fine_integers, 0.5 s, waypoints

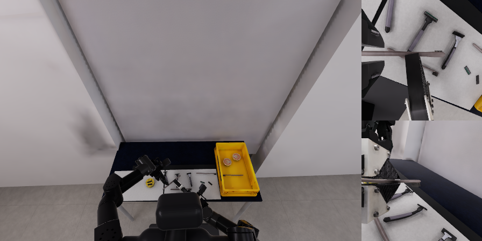R 493 54 112, 71 61 -35, -8 -43 -90, 8. L 478 116 124, -7 -43 -90, -84 -46 28, 22. Camera -55 -47 1398, 69 4 -73, 2 -100 -4
49250,5440,11244,-19191,5824,-7518,767,47773,11565,12393,23644,-13275,2134,2199

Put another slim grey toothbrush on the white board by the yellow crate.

49152,5597,11184,-19196,5784,-7488,0,47751,11401,11901,23648,-13273,2130,3660
